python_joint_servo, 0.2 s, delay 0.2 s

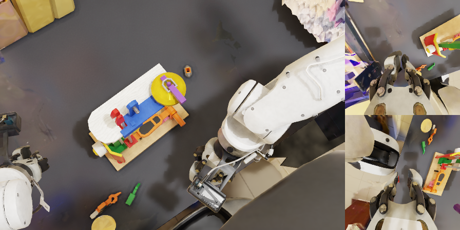R joints 42 -51 -55 -129 -23 -21 14, 242 -55 164, -13 54 -83, 94 33 7, 25. L joints -44 -48 60 -107 -33 16 -21, 486 224 187, 45 -17 -88, -40 -92 -2, 0. Camera 208 46 1001, 22 -15 -96, -56 -83 0
right.servo_j([0.725, -0.891, -0.957, -2.253, -0.399, -0.371, 0.241])
right.gripper.move(0.025)
left.servo_j([-0.776, -0.839, 1.052, -1.872, -0.568, 0.273, -0.359])
left.gripper.move(0.000)

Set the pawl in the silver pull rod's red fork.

right.servo_j([0.707, -1.172, -0.812, -2.220, -0.179, -0.275, 0.426])
left.servo_j([-0.772, -0.746, 1.077, -1.922, -0.538, 0.314, -0.314])
